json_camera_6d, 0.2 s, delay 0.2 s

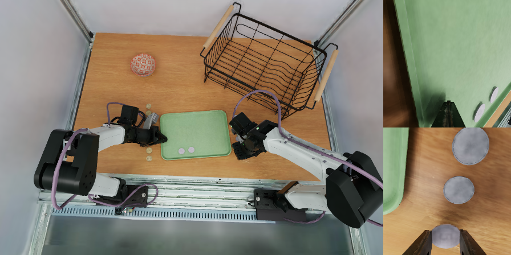R 207 103 804, 0 35 94, 95 -30 11, 24. L -113 49 833, 73 16 67, 69 -26 -68, 0. Camera 823, 1 -31 -95
{"right": {"position": [0.207, 0.103, 0.804], "rotation": [-0.317, -0.889, 0.330, 0.949, -0.298, 0.106], "gripper": 0.024}, "left": {"position": [-0.113, 0.049, 0.833], "rotation": [-0.061, -0.952, 0.299, 0.685, -0.258, -0.681], "gripper": 0.000}}

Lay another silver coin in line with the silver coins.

{"right": {"position": [0.206, 0.106, 0.817], "rotation": [-0.333, -0.891, 0.309, 0.943, -0.313, 0.113], "gripper": 0.013}, "left": {"position": [-0.119, 0.055, 0.840], "rotation": [-0.070, -0.945, 0.319, 0.716, -0.271, -0.644], "gripper": 0.000}}
